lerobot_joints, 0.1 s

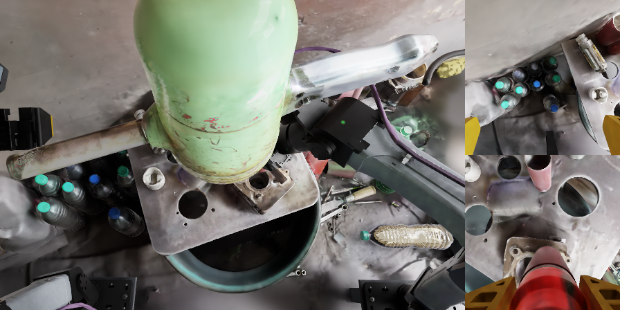R joints 47 104 97 -55 -4 -5, 296 -27 190, 26 38 -89, 80 -60 -2, 45. L joints 14 77 97 -83 7 11, 275 406 308, 47 -1 -88, 1 -100 1, 93. Camera 28 34 824, 36 0 -93, 1 -100 0
{"right_j1.pos": 47.1, "right_j2.pos": 104.3, "right_j3.pos": 96.8, "right_j4.pos": -55.3, "right_j5.pos": -3.7, "right_j6.pos": -5.0, "right_grip.pos": 49, "left_j1.pos": 13.6, "left_j2.pos": 76.9, "left_j3.pos": 97.4, "left_j4.pos": -83.0, "left_j5.pos": 6.9, "left_j6.pos": 11.0, "left_grip.pos": 100}

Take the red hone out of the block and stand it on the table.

{"right_j1.pos": 43.2, "right_j2.pos": 107.4, "right_j3.pos": 101.9, "right_j4.pos": -57.5, "right_j5.pos": -0.9, "right_j6.pos": -1.7, "right_grip.pos": 27, "left_j1.pos": 13.6, "left_j2.pos": 76.9, "left_j3.pos": 97.4, "left_j4.pos": -83.0, "left_j5.pos": 6.9, "left_j6.pos": 11.0, "left_grip.pos": 100}
